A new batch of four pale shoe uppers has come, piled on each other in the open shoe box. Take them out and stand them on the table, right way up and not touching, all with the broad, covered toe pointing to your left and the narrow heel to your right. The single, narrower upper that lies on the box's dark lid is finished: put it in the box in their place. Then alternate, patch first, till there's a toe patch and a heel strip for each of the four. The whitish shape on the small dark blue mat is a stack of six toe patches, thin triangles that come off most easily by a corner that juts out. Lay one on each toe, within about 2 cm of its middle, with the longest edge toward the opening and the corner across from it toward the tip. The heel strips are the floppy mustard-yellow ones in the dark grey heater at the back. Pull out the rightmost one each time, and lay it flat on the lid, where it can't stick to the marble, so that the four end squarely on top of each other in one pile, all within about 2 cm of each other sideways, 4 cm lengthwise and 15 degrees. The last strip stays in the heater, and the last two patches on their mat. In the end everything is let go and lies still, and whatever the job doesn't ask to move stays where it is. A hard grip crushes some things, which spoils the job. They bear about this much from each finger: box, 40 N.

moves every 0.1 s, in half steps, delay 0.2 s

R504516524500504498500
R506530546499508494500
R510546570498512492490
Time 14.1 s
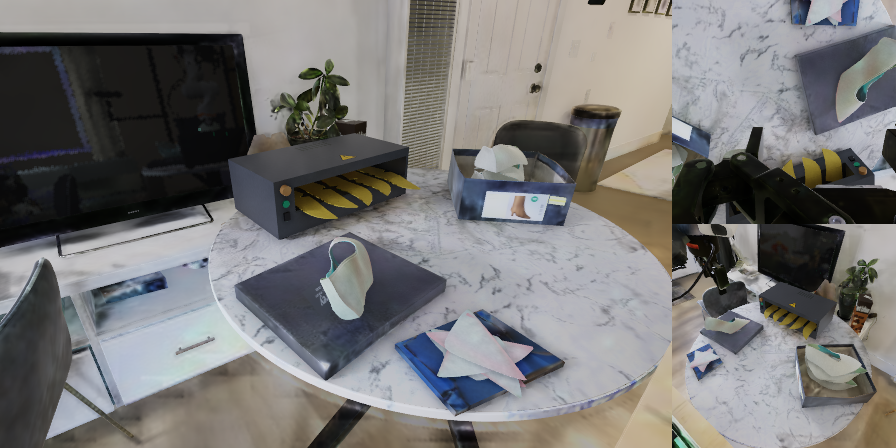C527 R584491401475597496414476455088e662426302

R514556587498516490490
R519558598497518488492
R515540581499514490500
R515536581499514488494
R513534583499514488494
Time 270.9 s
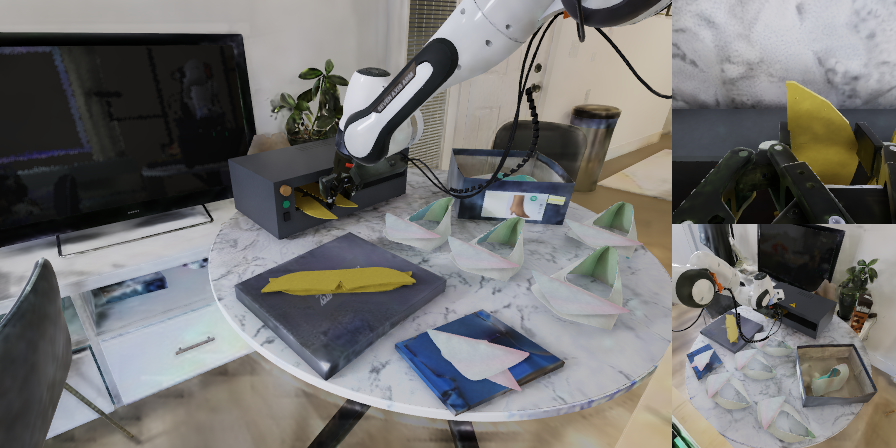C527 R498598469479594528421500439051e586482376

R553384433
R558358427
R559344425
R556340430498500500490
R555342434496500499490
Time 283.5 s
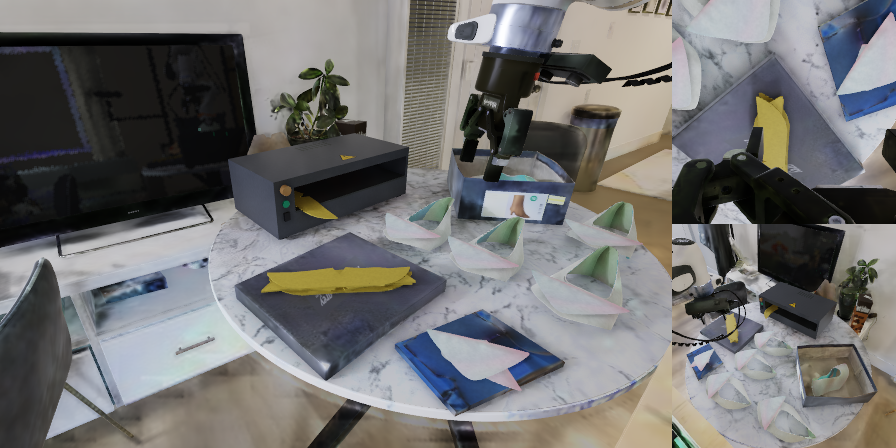C527 R553550384487599500507501400088e638422321

R496496507
R495496505
R493496504
R492498502
R494500501
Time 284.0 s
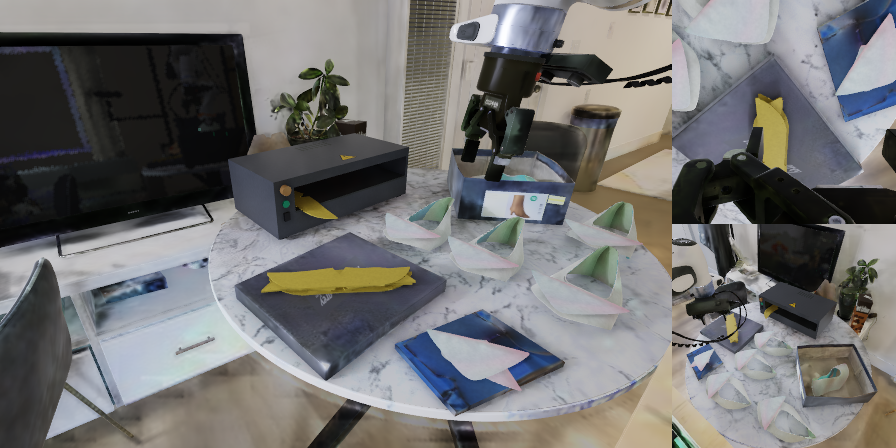C527 R553549385486599499507500400088e638422321

R496502501
R498504499
R498504499
R498504499
R498504500
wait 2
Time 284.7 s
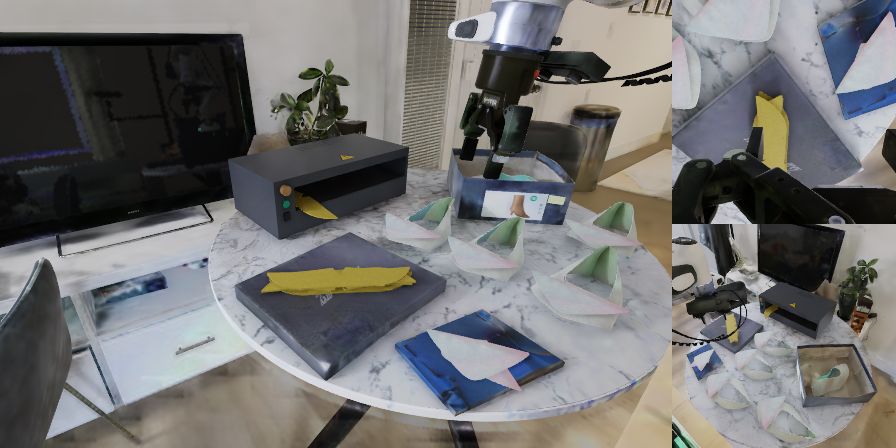C527 R553549385486599499507500400088e638422321

hold
hold
hold
hold
hold
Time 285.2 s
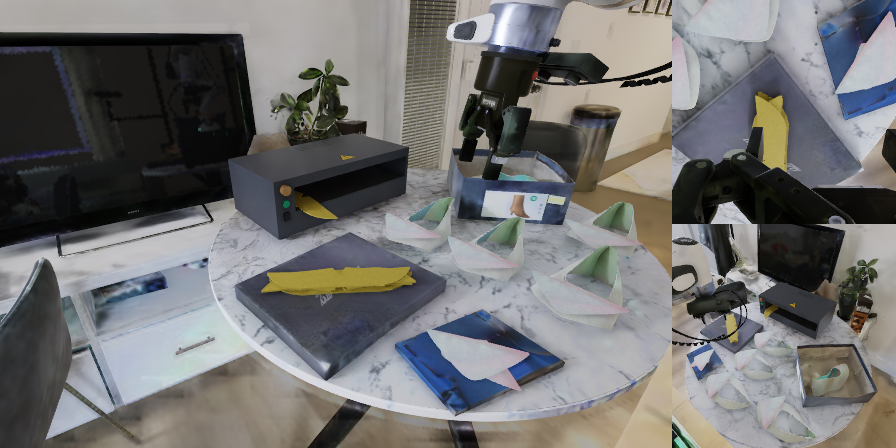C527 R552550385486599499507500400088e637422321

hold
hold
hold
hold
hold
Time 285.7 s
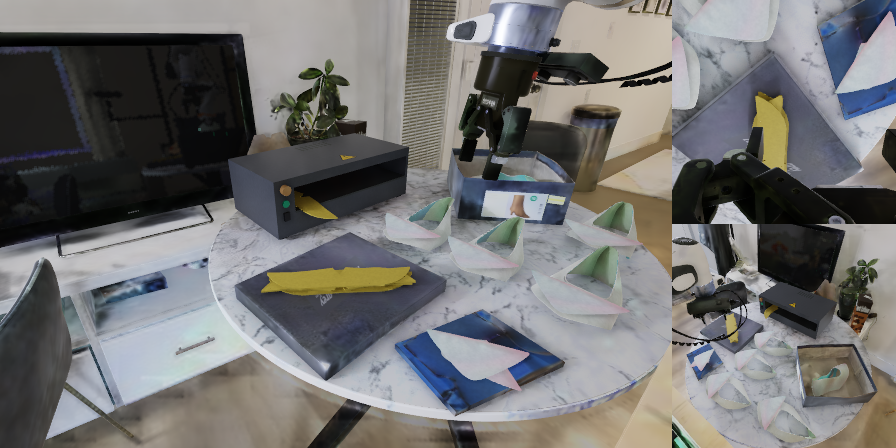C527 R552550385486599499507500400088e637422321

hold
hold
hold
hold
hold
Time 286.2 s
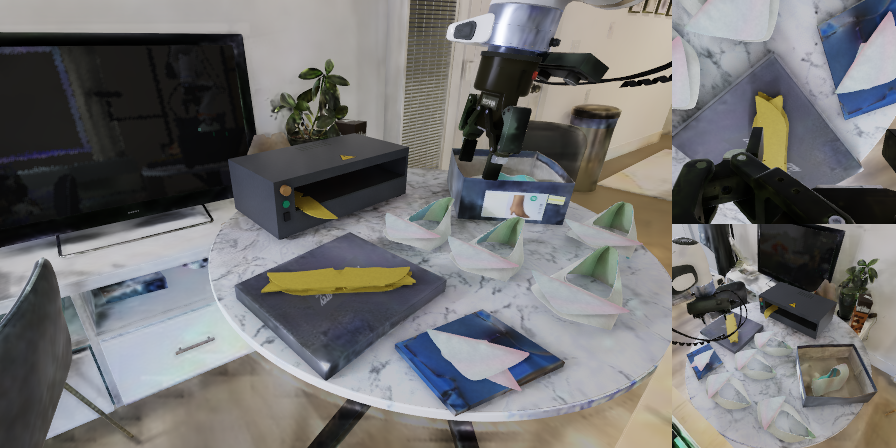C527 R552550385486599499507500400088e637422321

done
